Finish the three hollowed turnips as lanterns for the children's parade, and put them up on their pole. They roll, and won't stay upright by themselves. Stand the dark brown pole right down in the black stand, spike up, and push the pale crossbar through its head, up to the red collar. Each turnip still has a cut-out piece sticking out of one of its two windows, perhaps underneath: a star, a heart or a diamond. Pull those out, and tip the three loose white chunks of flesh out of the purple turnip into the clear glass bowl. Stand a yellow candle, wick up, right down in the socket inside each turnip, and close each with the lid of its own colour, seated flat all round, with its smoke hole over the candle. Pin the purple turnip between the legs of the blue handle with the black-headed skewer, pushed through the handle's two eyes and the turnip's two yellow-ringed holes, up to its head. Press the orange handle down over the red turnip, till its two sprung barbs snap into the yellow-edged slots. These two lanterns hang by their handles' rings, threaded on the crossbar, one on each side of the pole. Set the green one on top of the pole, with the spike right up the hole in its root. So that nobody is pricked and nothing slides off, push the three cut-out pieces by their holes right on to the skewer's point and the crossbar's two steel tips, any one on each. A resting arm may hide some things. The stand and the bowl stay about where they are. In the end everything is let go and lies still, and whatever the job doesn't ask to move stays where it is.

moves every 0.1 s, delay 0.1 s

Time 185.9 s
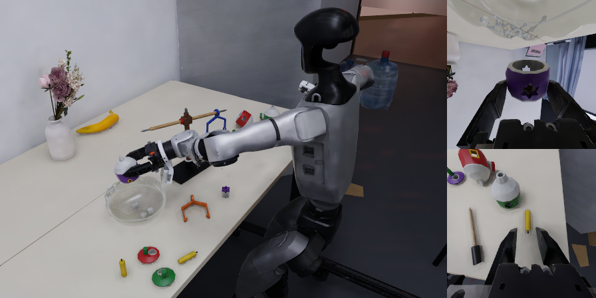C531 R568664596434569529541502591031e605606545 L435637458407530479523501403060e498602432

R508499504502501497500 L495490497501499504490
R508499504502501497500 L495490497501499504490
R508499505502501497500 L495490497501499504490
R508498506502502497500 L495490497501499504490
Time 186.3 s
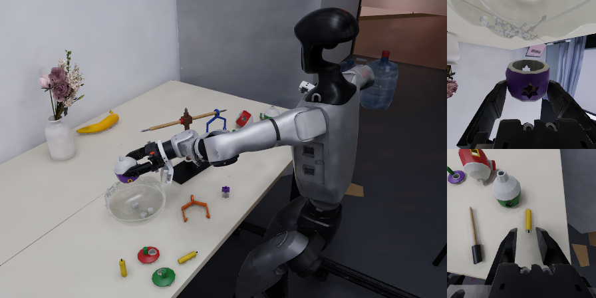C531 R568664595434570528541502591031e605606545 L435637458407530479523501403060e498602432

R508498505502502497500 L495490497501499504490
R508499505501502497500 L495490497501499505490
R507498505 L495491498501499504490
R508498506502501498500 L497493498501499503490
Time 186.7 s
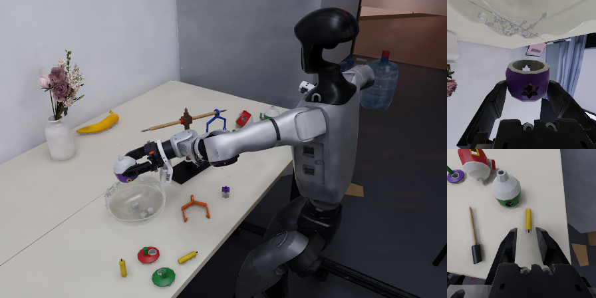C531 R568664595434570528541502591031e605605545 L434636458407529479523502403060e498601432

R509499505502501498500 L498495499
R509499505502501497500 L498495499
R508499504501501497500 L498495499
R508499504501502497500 L498496499
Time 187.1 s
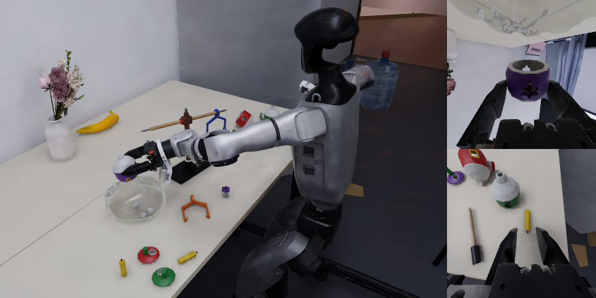C531 R568664596434569529541501591031e605606545 L434635458407529478523502403060e498601432

R508499504501502497500 L498496499
R508499504501501497500 L498496499
R507498506502501498500 L498496499
R508498506502502498500 L498496499
R508499505502502497500 L498496499
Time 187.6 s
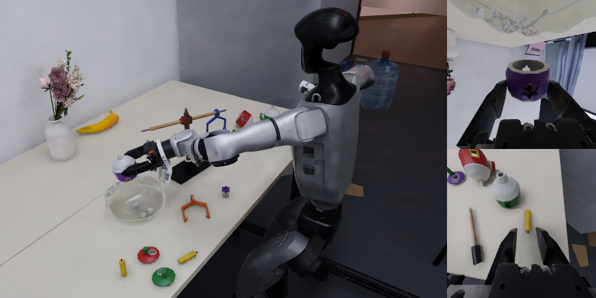C531 R568664596434569529541502591031e605605545 L434635458407528478523502403060e498601432

R508499504501501497500 L499497500
R507498505501501498500 L499498500
R508498506502502497500
R509500505502502497500
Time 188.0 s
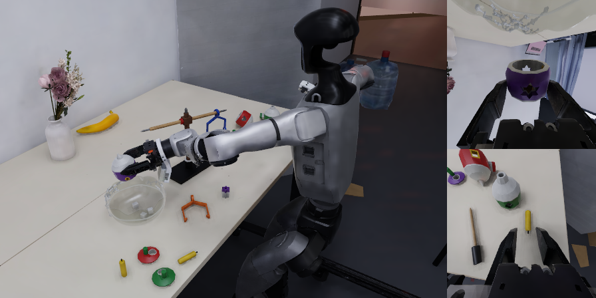C531 R568664596434569528541502591031e605606545 L433634457406528478524503403060e498601432

R508500504501501497500
R508498505502501498500
R508499505502502497500
R508500504501501497500
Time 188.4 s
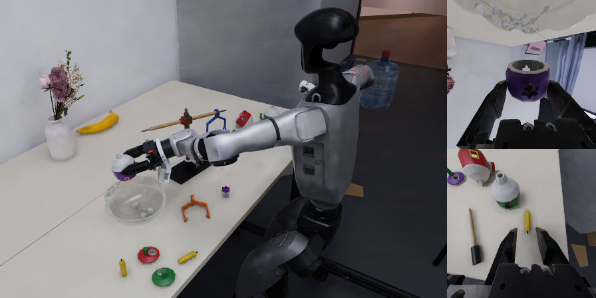C531 R568664596434569529541501591031e605606545 L433634457406528478524503403060e498601432

R507499504
R508498505502501497500
R509500503501502497500
R508500504501502497500
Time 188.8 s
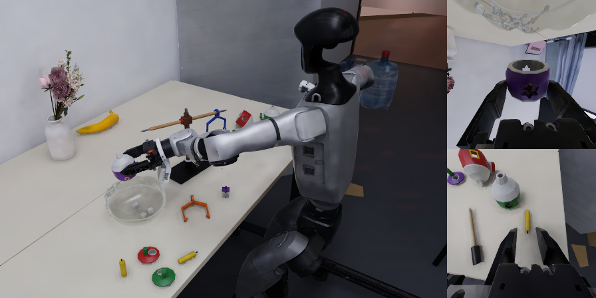C531 R568664596434570528541502591031e605606545 L433634457406527478524503403060e498601432

R507498506502502498500
R508498506502501498500
R508498506502501497500
R508498506502502497500
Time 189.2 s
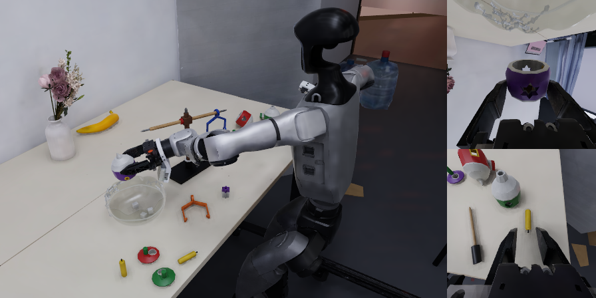C531 R568664596434570529541502591031e605606545 L433634457406527478524503403060e498601432

R507499504501501497500
R508499504501501497500
R508498505502501497500
R509499505502502497500
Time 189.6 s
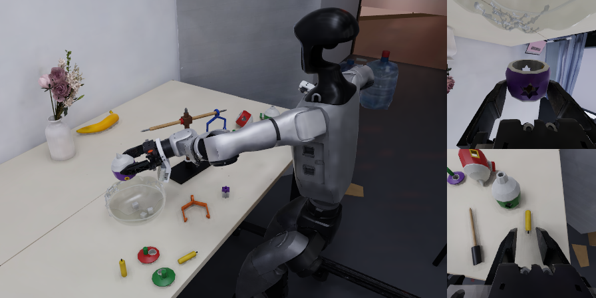C531 R568664596434569529541502591031e605606545 L433634457406527478524503403060e498601432

R509499505502501497500
R508498505502501497500
R508498505502501497500
R507498505501501497500
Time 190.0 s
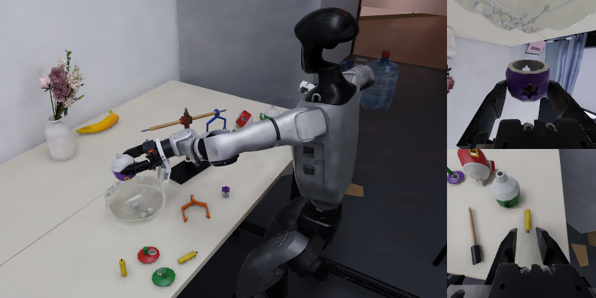C531 R568664596434570529541502591031e605606545 L433634457406527478524503403060e498601432

R507498505502501497500
R508498505502501497500
R509499505502502497500
R508498505502501497500
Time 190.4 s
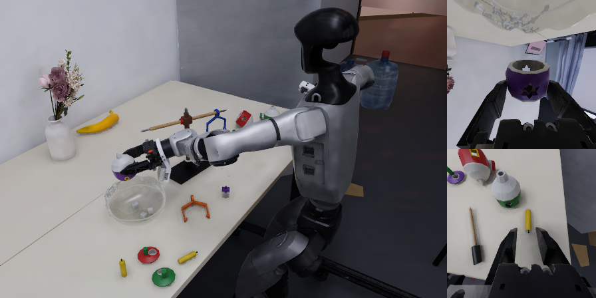C531 R568664595434570528541502591031e605606545 L433634457406527478524503403060e498601432

R508498505502501497500
R508498505502501498500
R508498506502501497500
R508505507502502497500
R507512507502502496500
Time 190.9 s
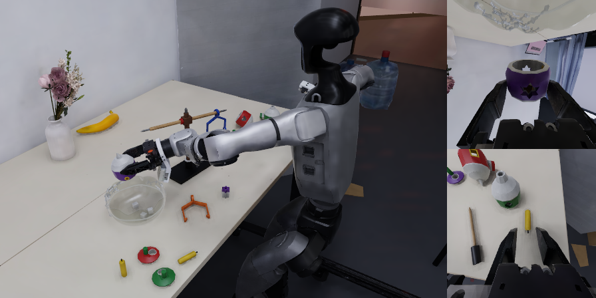C531 R568664596434569529541501591031e605606545 L433634457406527478524503403060e498601432

R508516507502502496500
R511514506501501495500
R510510506501501495500
R508507506502501495500
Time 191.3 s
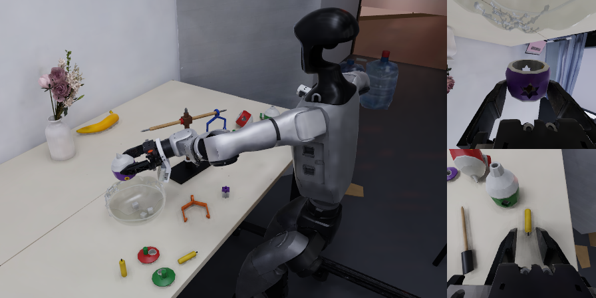C531 R567669597434569529542501591031e603611545 L433634457406527478524503403060e498601432

R506507505501501496500
R506508505501502496500
R506508506501502496500
R507507505501502496500
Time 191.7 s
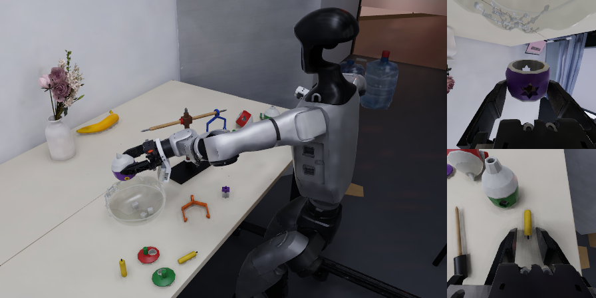C531 R565671597434569530542500591031e601613546 L433634457406527478524503403060e498601432

R509504505501502496500
R511502503501501496500
R510502503500501497500
R509501503500501497500
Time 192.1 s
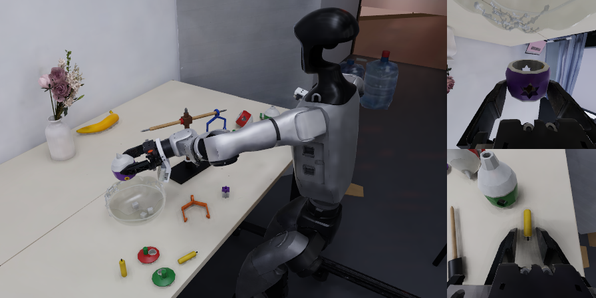C531 R565672598435570530542500591031e599614546 L433634457406527478524503403060e498601432

R509501503501501497500
R509501502501501497500
R509501503501501497500
R510501503501501496500
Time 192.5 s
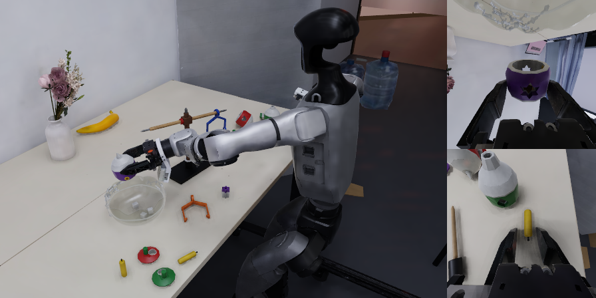C531 R565672598434569530541500591031e599615546 L433634457406527478524503403060e498601432

R510501503501501496500
R510501503501501497500
R510501503500501496500
R511501504501502496500
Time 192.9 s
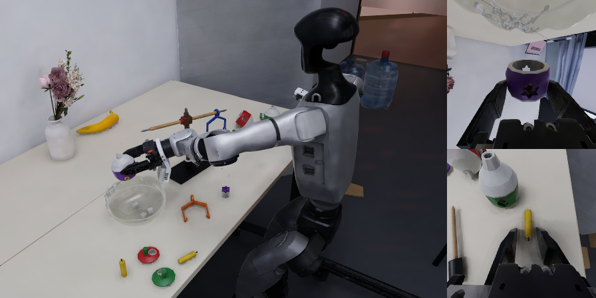C531 R565672598434569530541500591031e599615546 L433634457406527478524503403060e498601432

R509501502500501497500
R509501502501501497500
R510501503501502497500
R509501503501502497500
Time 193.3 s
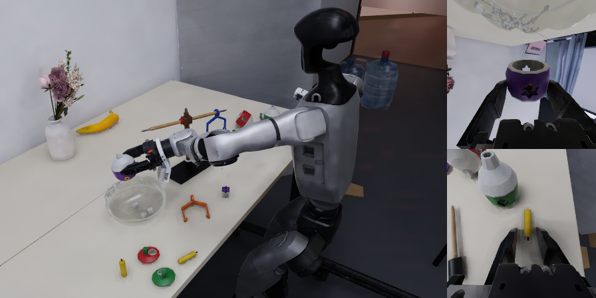C531 R565672598434569529541500591031e599615546 L433634457406527478524503403060e498601432

R509501503500502497500
R510501503500502497500
R510501503500502497500
R510501503500502497500
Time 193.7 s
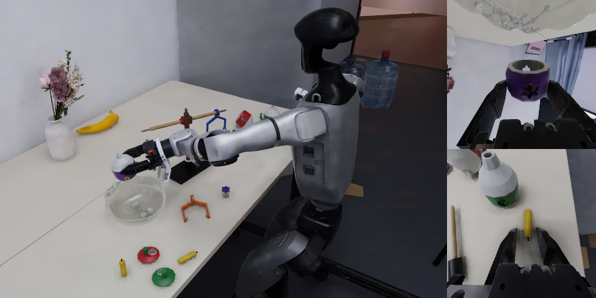C531 R565672598434569530541500591031e599615546 L433634457406527478524503403060e498601432

R510501503500502497500
R510501503500502497500
R510501504501502497500
R510501503501502497500
R508501503501501497500
R507501502500501497469
R507501502500501497469
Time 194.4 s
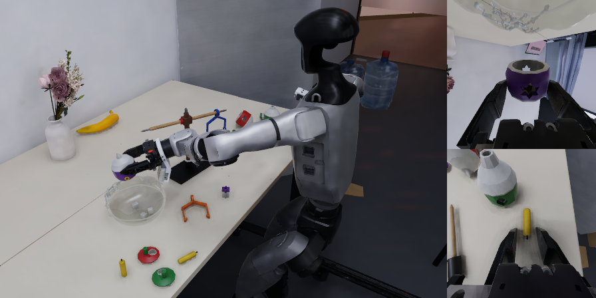C531 R566672598435570530542500591024e599614546 L433634457406527478524503403060e498601432

R506501502500501498484
R506501502500501498489
R507501502501501498489
R506501501501500498489
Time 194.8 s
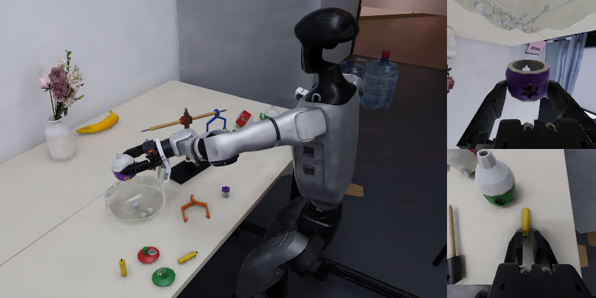C531 R566672598435570530542500591012e599614546 L433634457406527478524503403060e498601432

R505501501
R505501501
R505501501
R505501501
R505501501
R505501501
R505501501
R505501501
R505501501
R505501501
R505501501
R505501501
R505501501
R505501501
R505501501
R505501501
R506501501
R505501501
R505501501
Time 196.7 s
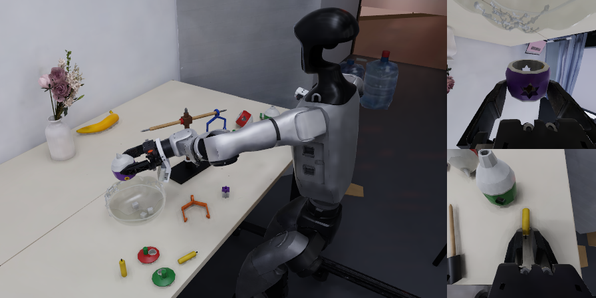C531 R566672598435570530542499591012e599614546 L433634457406527478524503403060e498601432

R504501501
R504501501
R504501501
R504501501
R504501501
R502501500
R502501500
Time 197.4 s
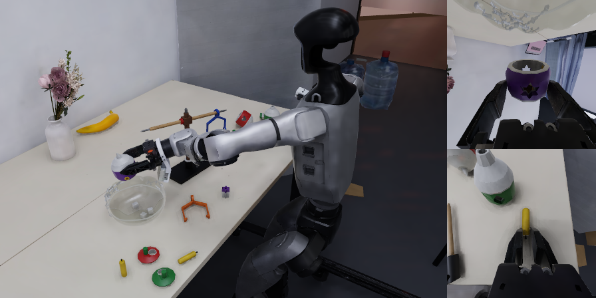C531 R567672599436570531542499591012e600613546 L433634457406527478524503403060e498601432

R502487498 L509502504504498493490
R502472496500499499490 L518503507507497486490
R494469486502493504490 L526506511510497480490
R483471480505486510490 L528508512511497478490
R480474476508482512490 L528509513511496478490
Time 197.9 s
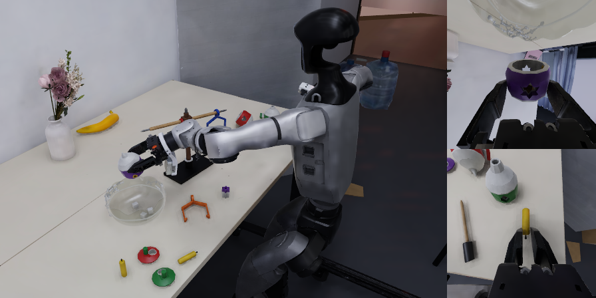C531 R570666595437572528538497593012e605606545 L439634459412542477529507404060e498598431

R480472477511480512490 L528508513511496478490
R480473476512480512490 L529507513511497478490
R481475477512480512490 L529506512511497478490
R483476477513480511490 L529506513511497478490
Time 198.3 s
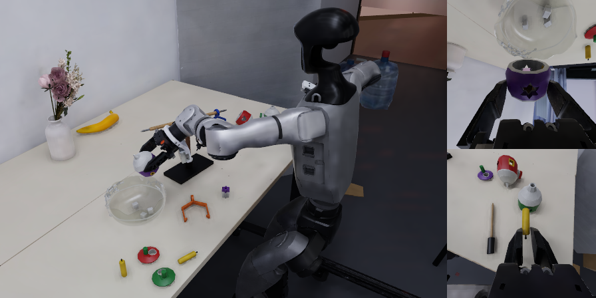C531 R565659586423561519517491598012e609602543 L448636463427565480537512408060e498595430

R484478477514480510490 L529507513511497478490
R486480476514481510490 L529506513511497479490
R486481476514481510490 L530505513511497479490
R487482476514482510490 L530504514511497479490
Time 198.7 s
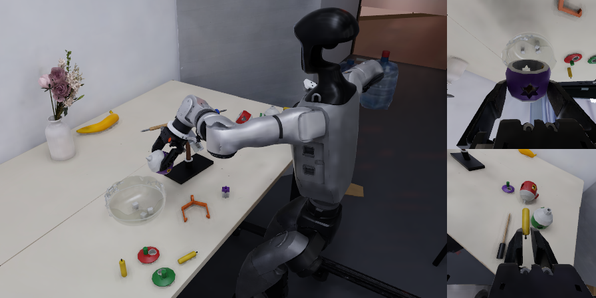C531 R561652577414550508496477597012e610601542 L457638467446583486545514412060e499594430

R488484476514482510490 L530504514512497478490
R488485476514482510490 L529504514512497478490e501492500
R489485477514483509490 L529504513512497478490e501492500
R489485478514483509490 L530506512511496478490
